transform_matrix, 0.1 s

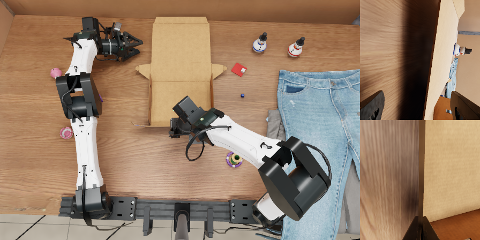R 270 -46 59, 33 1 -94, 94 2 33, 2. L 590 185 47, 28 -88 -38, 8 -37 92, 56. Camera -8 6 910, 33 1 -94, 3 -100 0
right matrix: -0.026 0.942 0.334 0.270 1.000 0.025 0.007 -0.046 -0.002 0.334 -0.942 0.059; gripper: 0.002
left matrix: 0.958 0.082 0.276 0.590 0.287 -0.373 -0.882 0.185 0.030 0.924 -0.381 0.047; gripper: 0.056

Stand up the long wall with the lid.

right matrix: -0.043 0.973 0.227 0.277 0.999 0.041 0.014 -0.042 0.004 0.227 -0.974 0.060; gripper: 0.000
left matrix: 0.958 0.082 0.276 0.590 0.287 -0.373 -0.882 0.185 0.031 0.924 -0.381 0.047
